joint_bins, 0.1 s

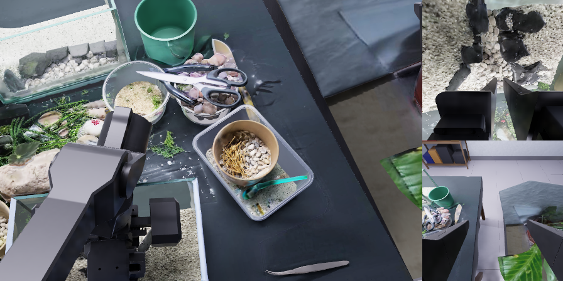R joints 1 70 73 -43 1 1, 355 -307 280, 77 0 -64, -1 -100 0, 86. L joints -30 107 73 -58 -10 164, 295 176 38, 4 17 -98, 24 95 18, 7. Camera 90 96 718, 40 -15 -91, -35 -94 0

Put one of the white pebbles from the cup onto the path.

128 128 128 128 128 128 255 128 129 128 129 128 128 14
